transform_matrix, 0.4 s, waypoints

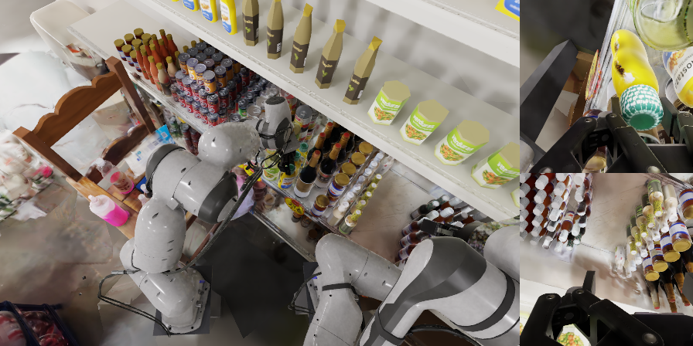R 39 -431 664, 42 -22 -88, 38 93 -5, 89. L 438 -146 264, -24 -23 -94, 88 -46 -11, 44. Camera -127 13 1275, 48 -3 -88, -4 -100 1
right matrix: -0.827 0.375 0.418 0.039 0.311 0.926 -0.215 -0.431 -0.468 -0.048 -0.882 0.664; gripper: 0.089
left matrix: 0.409 0.880 -0.242 0.438 0.858 -0.461 -0.228 -0.146 -0.312 -0.115 -0.943 0.264; gripper: 0.044

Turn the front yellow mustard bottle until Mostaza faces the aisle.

right matrix: -0.826 0.377 0.419 0.038 0.313 0.925 -0.215 -0.432 -0.469 -0.047 -0.882 0.664
left matrix: 0.414 0.882 -0.226 0.442 0.852 -0.463 -0.245 -0.144 -0.320 -0.091 -0.943 0.264; gripper: 0.055
